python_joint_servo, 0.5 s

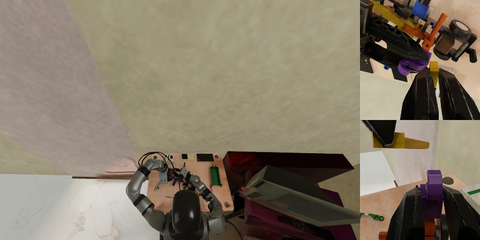R joints -38 -14 37 19 26 -5 28, 318 86 128, 39 92 -7, 92 -39 3, 18. L joints -114 70 -105 8 5 -52 -47, 291 116 177, 13 -26 -96, -5 96 -27, 6. Camera -55 50 1145, 64 0 -77, 2 -100 2
right.servo_j([-0.656, -0.251, 0.652, 0.333, 0.451, -0.092, 0.492])
right.gripper.move(0.018)
left.servo_j([-1.985, 1.222, -1.825, 0.133, 0.089, -0.906, -0.825])
left.gripper.move(0.006)

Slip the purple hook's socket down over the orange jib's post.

right.servo_j([-0.650, -0.250, 0.658, 0.344, 0.442, -0.106, 0.493])
right.gripper.move(0.000)
left.gripper.move(0.000)
